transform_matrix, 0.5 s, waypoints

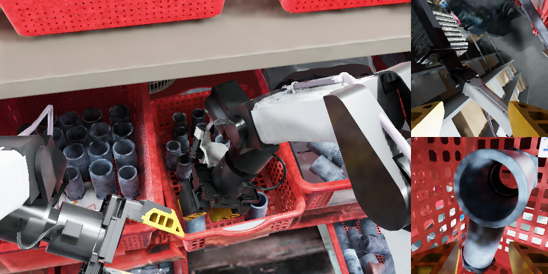R 369 -23 48, 0 45 -89, 10 -89 -45, 41. L 212 46 211, -22 -88 -42, 77 -42 48, 54. Camera -76 50 738, 66 -12 -74, -17 -98 0
right matrix: 0.995 0.103 0.002 0.369 0.090 -0.886 0.454 -0.023 0.049 -0.452 -0.891 0.048; gripper: 0.041
left matrix: 0.596 0.773 -0.220 0.212 0.218 -0.419 -0.881 0.046 -0.773 0.477 -0.418 0.211; gripper: 0.054

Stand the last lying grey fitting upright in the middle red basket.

right matrix: 0.996 0.083 -0.023 0.357 0.085 -0.890 0.449 -0.015 0.017 -0.449 -0.893 0.028; gripper: 0.040
left matrix: 0.598 0.771 -0.219 0.212 0.218 -0.419 -0.882 0.046 -0.771 0.480 -0.418 0.212; gripper: 0.053
